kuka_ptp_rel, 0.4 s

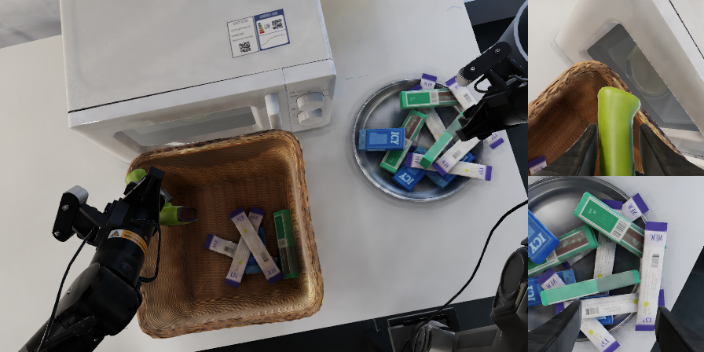R joints -30 106 -81 13 61 -58, 369 -440 146, 24 9 -97, 39 -92 1, 58. L joints -43 80 -66 37 55 -114, 309 116 257, 67 -3 -74, 57 -62 54, 31. Camera 158 -104 889, 22 6 -97, -16 -98 -10

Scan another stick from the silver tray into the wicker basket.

R: PTP_REL {A1 -0.29, A2 0.47, A3 -0.53, A4 -0.03, A5 0.05, A6 -0.41}
R: GRIP(59.0)
L: GRIP(0.0)
